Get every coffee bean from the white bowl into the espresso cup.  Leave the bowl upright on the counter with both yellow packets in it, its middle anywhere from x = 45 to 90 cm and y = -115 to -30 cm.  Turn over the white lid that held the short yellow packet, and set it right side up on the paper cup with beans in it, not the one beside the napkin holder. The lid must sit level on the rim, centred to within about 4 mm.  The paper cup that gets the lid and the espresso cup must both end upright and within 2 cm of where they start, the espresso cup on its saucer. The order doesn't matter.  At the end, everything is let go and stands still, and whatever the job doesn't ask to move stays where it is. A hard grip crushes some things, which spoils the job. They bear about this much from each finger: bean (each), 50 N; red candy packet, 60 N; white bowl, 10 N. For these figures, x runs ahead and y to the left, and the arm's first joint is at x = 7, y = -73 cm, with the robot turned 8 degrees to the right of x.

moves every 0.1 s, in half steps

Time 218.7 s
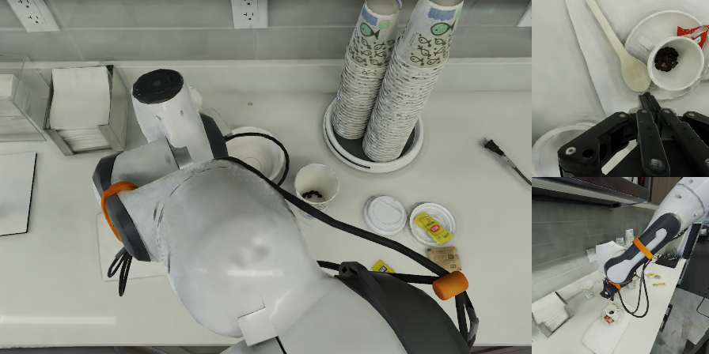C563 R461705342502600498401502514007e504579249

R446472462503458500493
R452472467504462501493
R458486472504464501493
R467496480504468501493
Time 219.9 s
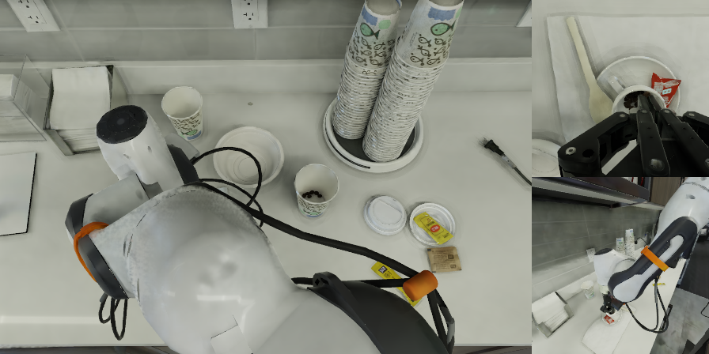C563 R450709331502600499400502490007e502578247

R505512531504494501493
R505506531503494500493
R504502529503494500493
R504496529503492500493
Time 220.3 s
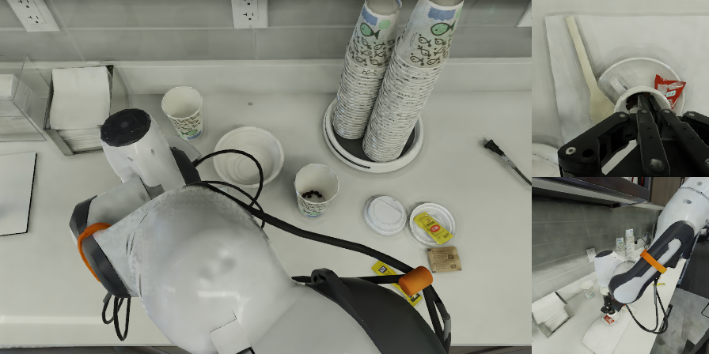C563 R451711331502600498400502490007e502579247

R503492531504492501493
R503492531504494501493
R501492530504494501493
R501494527503494500493
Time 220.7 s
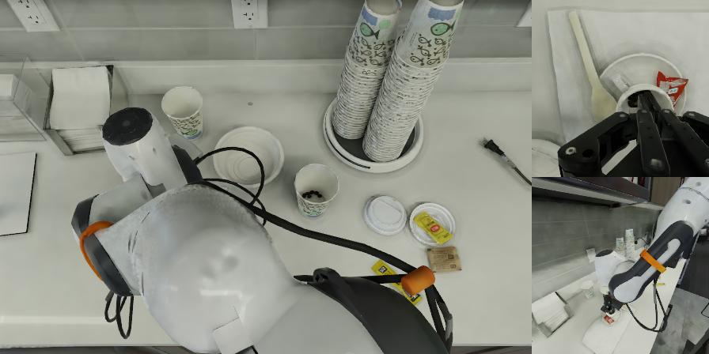C563 R451711332502600500401502489006e502579248

R497494521
R495498515
R495502506
R496504499
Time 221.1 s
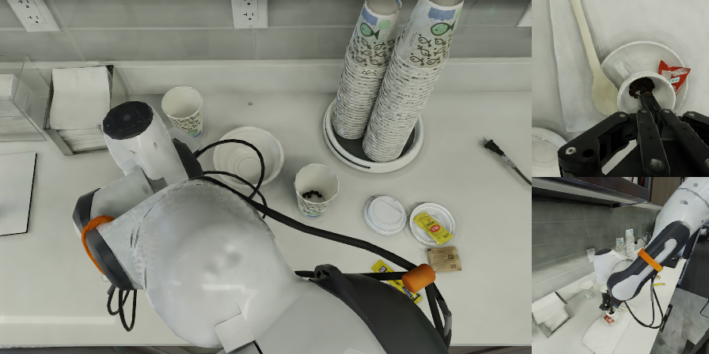C563 R451710335501600501401502487006e502580248

R497502495
R500500494
R501498496
R504496495
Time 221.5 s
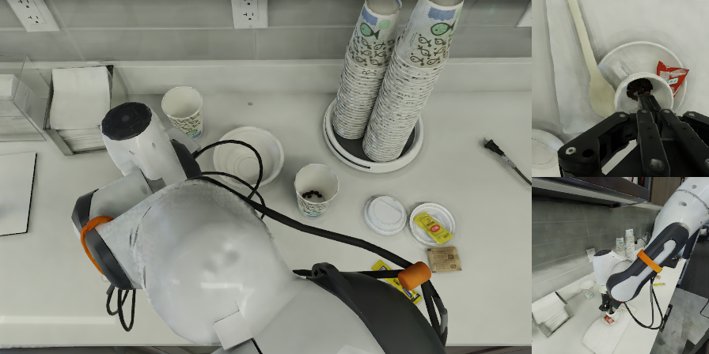C563 R451711335501600501401502487006e502580249

R504496495
R503496497
R503496497
R500496497
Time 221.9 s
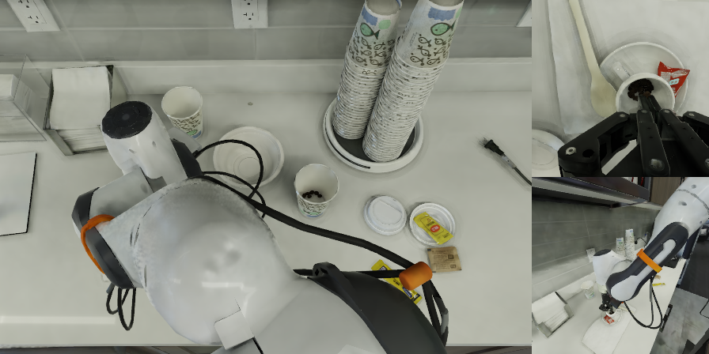C563 R451711335502600500401502487006e502580249

hold
hold
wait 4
R501498498500502500514
R501496498500502500508
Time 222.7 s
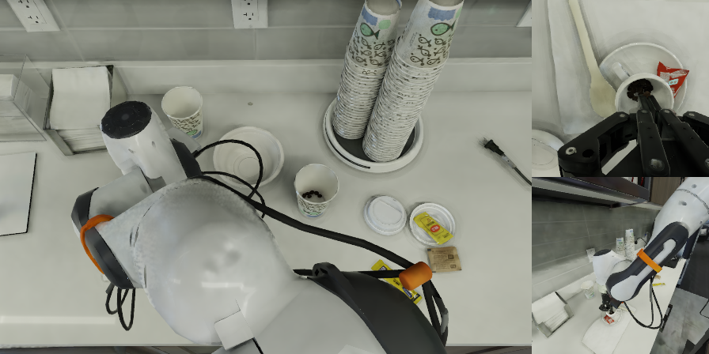C563 R451711335502600500401502487011e502580249

R501498498500502500508
R501498498
R501472498
R501448498
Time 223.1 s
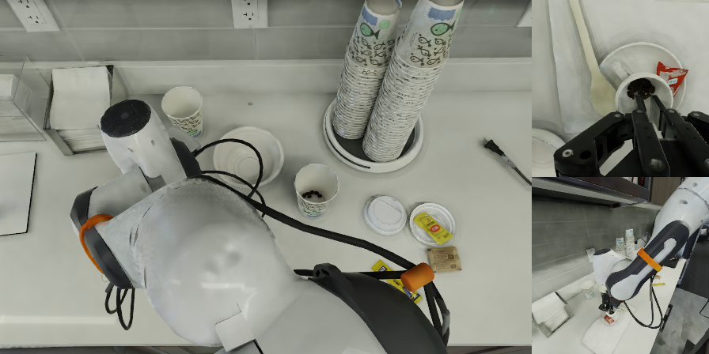C563 R451709335502600500401502487014e502580248

R507428514500488500500
R509416529502476501500
R515426547502460501500
R518442560500452500500
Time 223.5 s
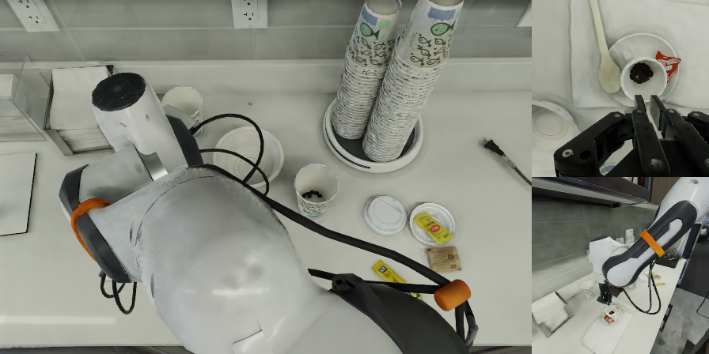C563 R452697339502600501403502477014e505576246

R518456565499446502500
R515466568499444502500
R510472572499442502500
R506476576499442502500
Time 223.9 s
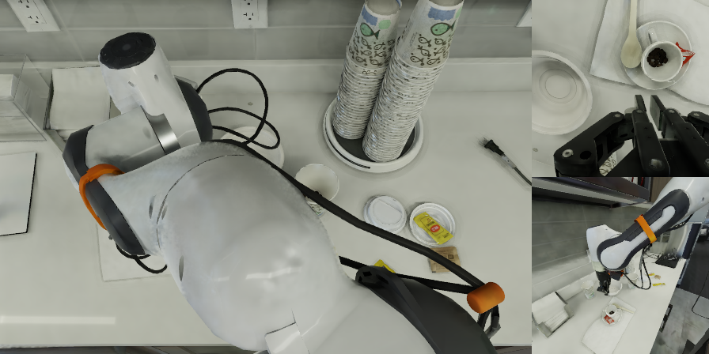C563 R457688346502600501412502453014e508577248

R502482575499446502500
R500486574499450502500
R495498556499464502500
R490510539500476503500
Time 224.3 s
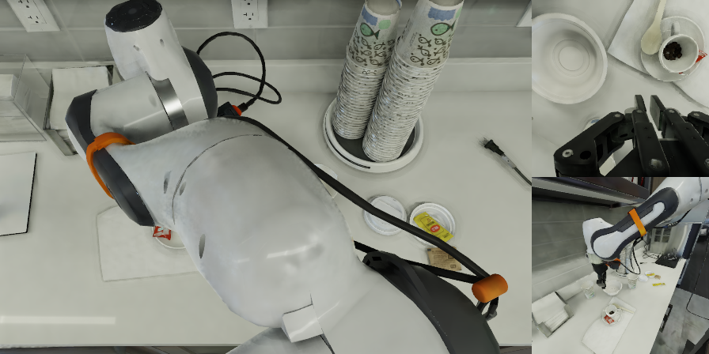C563 R459683354502600501423502436014e509579251

R486518525500486503500
R486520517500490503500
R487520515499492502500
R488518514500492500500
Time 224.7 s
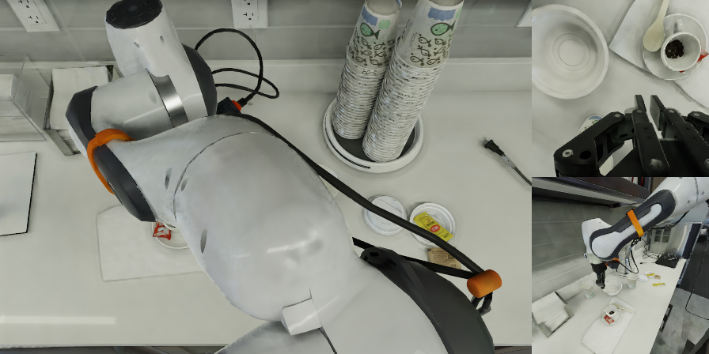C563 R458684355501600501425502434014e509581252

R491516513
R494512510
R498506506
hold
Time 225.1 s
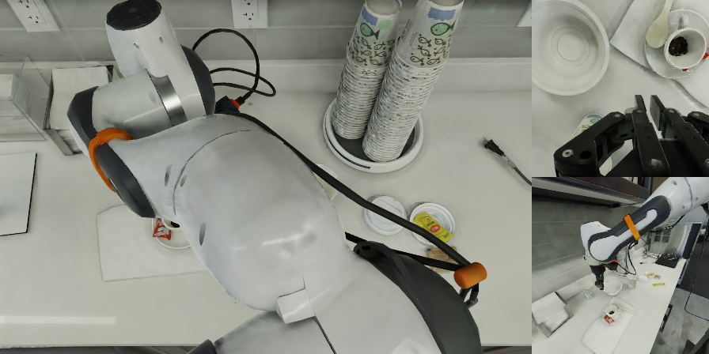C563 R457686357501600501427502432014e508583254

R500496500
R500494497
R501496496
R502498494
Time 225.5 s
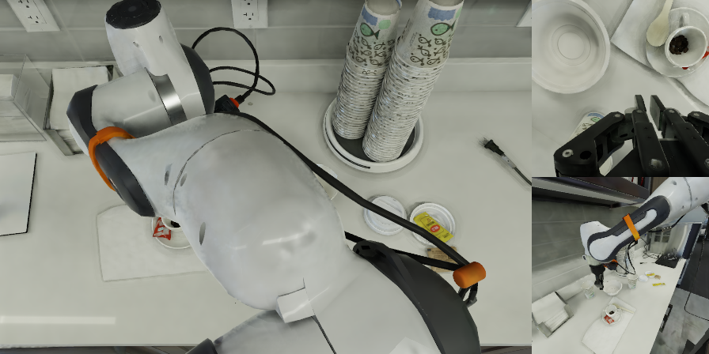C563 R457686357501600501427502432014e508583254

R502498494
R502498494
R501498496
R501498496
R501498496
R501498496
R501498496
R501498496
R503498497
R503498497
R503498497
R503500497
R503500497
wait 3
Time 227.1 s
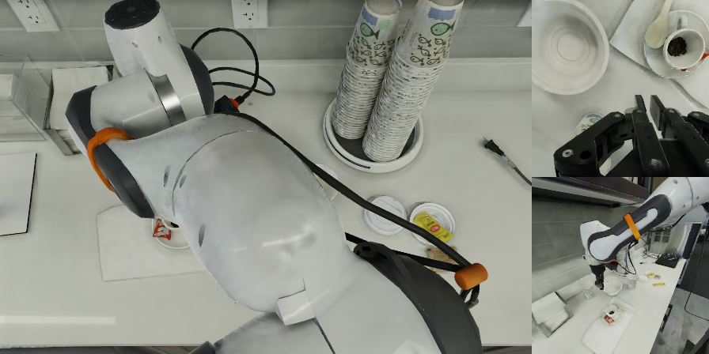C563 R457686356502600501427502432014e508583254

hold
hold
R531502497
R560504491502502501500
R562504492
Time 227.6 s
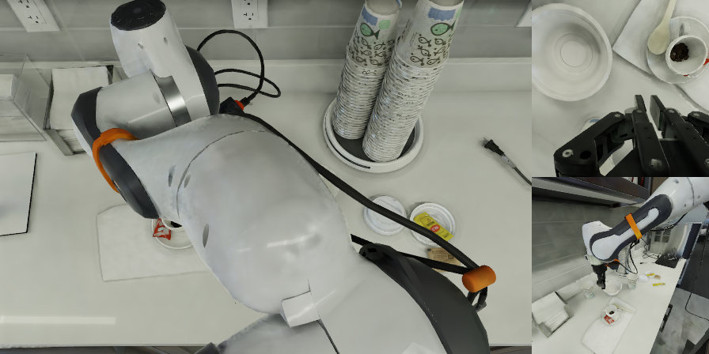C563 R461686355503600500426502433014e510581253

R573502491503502503505
R580502489502500504505
R585502486
R570502489503496505500
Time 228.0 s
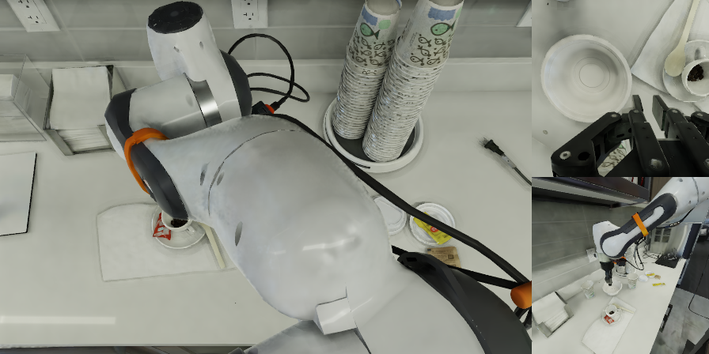C563 R474687354504600499425502434020e514577251

R570502489505496507500
R571502487505498507500
R578502485505498507500
R563502488504498508500
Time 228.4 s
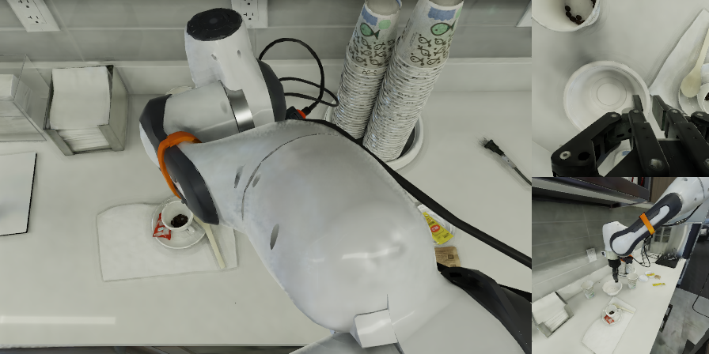C563 R486687351505600500425503434020e518573248

R566500488504498508506
R569500487504498508506
R576502488504498508505
R562500492504498508500
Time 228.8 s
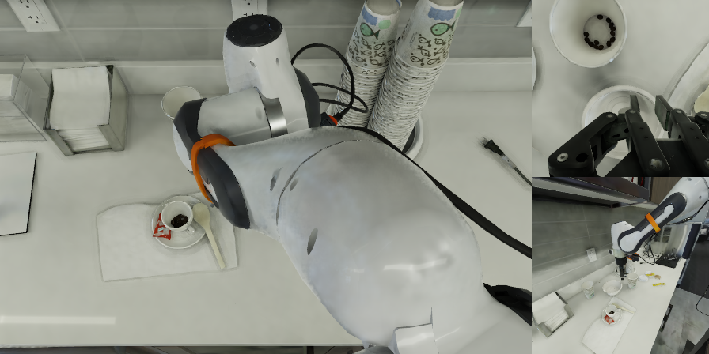C563 R499688349505600499424503435026e522570245

R565500492504498508500
R566500493506498508500
R575502493506498508500
R559500495506498508500
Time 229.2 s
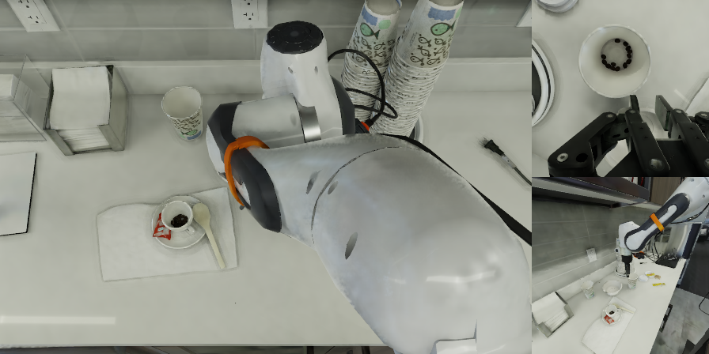C563 R511689346504600499424503435026e526568242

R565500495506498508506
R566500496506498508506
R575500495505498507500
R562500498505498507500
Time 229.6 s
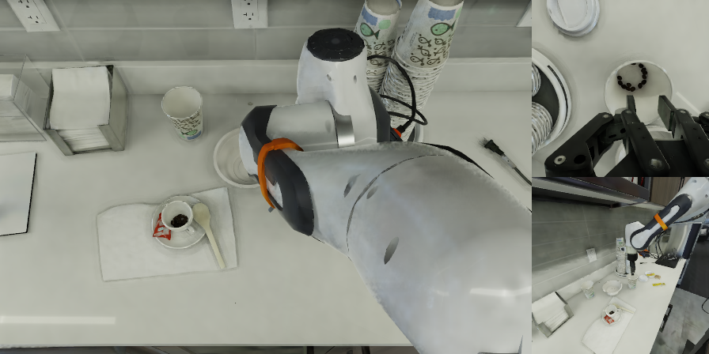C563 R523689343504600498423502436032e529567240

R564500499506498508500
R567500499506498508500
R575500498506498508500
R564498502508498506500
